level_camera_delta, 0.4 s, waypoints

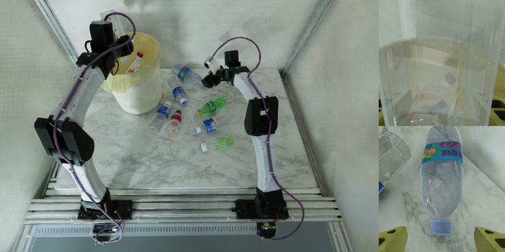R 99 753 733, -60 63 50, 60 -7 80, 60. L -268 512 673, -4 41 91, 97 -21 14, 51. Camera 851, 1 86 51, 100 -1 0

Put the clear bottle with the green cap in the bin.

R500503500500499499499 L500496497501502500460
